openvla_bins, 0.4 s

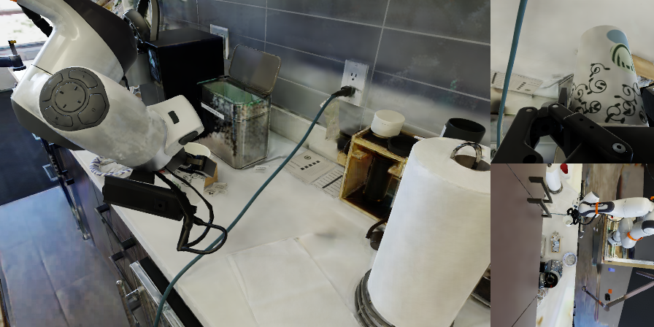R -118 11 659, 17 23 96, -96 -18 21, 82. Camera 553, 1 -84 -55

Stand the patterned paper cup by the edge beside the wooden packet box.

99 136 158 128 116 121 239
